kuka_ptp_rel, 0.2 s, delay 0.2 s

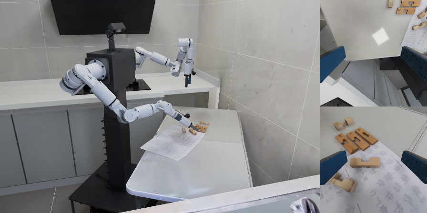R joints -50 103 39 -59 17 43 7, 531 115 64, 56 55 -63, 71 -71 1, 94. L joints -152 -66 129 -105 -70 131 -62, 417 409 288, -2 0 -100, 1 -100 0, 94. Camera 846 -1413 778, -32 88 -34, 94 34 0

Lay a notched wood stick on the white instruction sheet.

R: PTP_REL {A1 -0.10, A2 0.34, A3 0.01, A4 1.47, A5 0.05, A6 -1.29, A7 -0.44}
